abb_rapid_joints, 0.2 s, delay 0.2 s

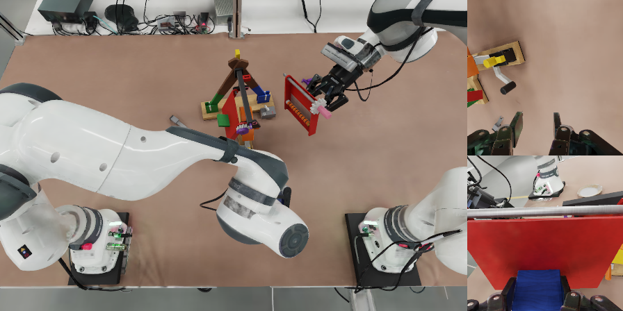R joints 67 -3 -51 -130 48 98 -111, 347 -216 292, -50 64 -59, 87 41 -29, 51. L joints -50 24 -46 -113 44 103 -23, 106 7 180, 46 27 -85, -89 10 -45, 37. Camera -53 19 934, 35 1 -94, 0 -100 -1
T_ROB_R: MoveAbsJ [67.4,-2.6,-51.5,-129.9,48.5,97.5,-110.5], vmax, fine, tool0;
T_ROB_R: g_MoveTo 50.5;
T_ROB_L: MoveAbsJ [-50.2,23.6,-45.6,-112.6,43.9,103.2,-22.5], vmax, fine, tool0;
T_ROB_L: g_MoveTo 37.4;

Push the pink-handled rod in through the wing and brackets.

T_ROB_R: MoveAbsJ [68.6,-8.2,-46.0,-137.9,44.5,119.1,-107.0], vmax, fine, tool0;
T_ROB_R: g_MoveTo 10.8;
T_ROB_L: MoveAbsJ [-60.6,34.1,-38.0,-103.8,56.0,91.9,-29.2], vmax, fine, tool0;
T_ROB_L: g_MoveTo 37.8;
